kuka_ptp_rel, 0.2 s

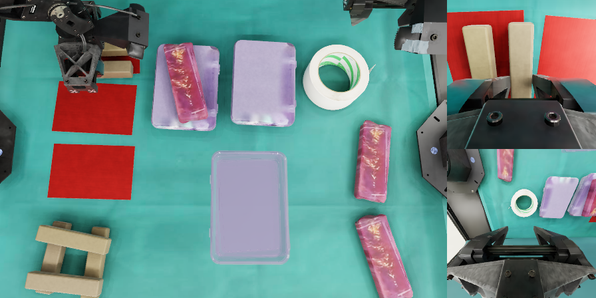R joints -36 -13 24 0 79 -124, 164 -232 193, 0 0 -100, 0 100 0, 65. L joints 34 3 42 -2 46 34, 161 231 26, -2 1 -100, -100 -3 2, 25. Camera -134 10 680, 21 -3 -98, 0 -100 3

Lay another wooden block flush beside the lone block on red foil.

L: PTP_REL {A1 0.12, A2 0.30, A3 0.01, A4 -0.01, A5 -0.33, A6 0.13}
L: GRIP(14.4)
